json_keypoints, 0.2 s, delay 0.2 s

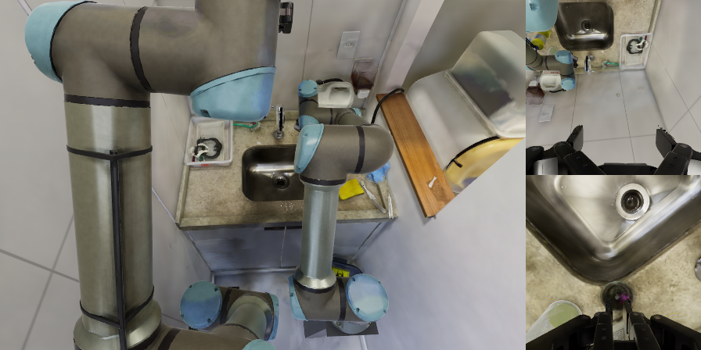R 745 -189 71, 14 -16 -98, 64 77 -4, 15. L 367 68 789, 71 6 -71, 2 100 10, 88. Camera -123 48 1062, 55 -1 -84, -4 -100 -2
{"right": {"points": [728.3, -170.2, 188.6, 733.5, -202.9, 71.9, 756.1, -175.9, 70.7]}, "left": {"points": [282.4, 60.9, 873.4, 368.0, 121.3, 794.0, 366.2, 14.3, 783.4]}}

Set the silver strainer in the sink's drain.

{"right": {"points": [732.2, -172.4, 178.1, 737.4, -205.1, 61.4, 759.9, -178.2, 60.2]}, "left": {"points": [282.5, 60.9, 873.3, 368.1, 121.4, 793.8, 366.3, 14.3, 783.3]}}
